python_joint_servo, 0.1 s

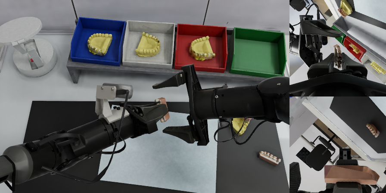R joints 22 90 -46 82 47 13, 284 -41 200, 19 84 -51, -75 -21 -63, 92. L joints -39 93 -36 29 -40 -66, 281 -29 201, 49 -83 -27, 47 51 -72, 15. Camera 1 -1 770, 48 0 -88, -2 -100 -1
right.servo_j([0.383, 1.578, -0.799, 1.429, 0.814, 0.231])
right.gripper.move(0.092)
left.servo_j([-0.682, 1.622, -0.626, 0.503, -0.690, -1.147])
left.gripper.move(0.015)

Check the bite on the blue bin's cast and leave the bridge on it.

right.servo_j([0.376, 1.593, -0.813, 1.409, 0.823, 0.243])
right.gripper.move(0.060)
left.gripper.move(0.000)
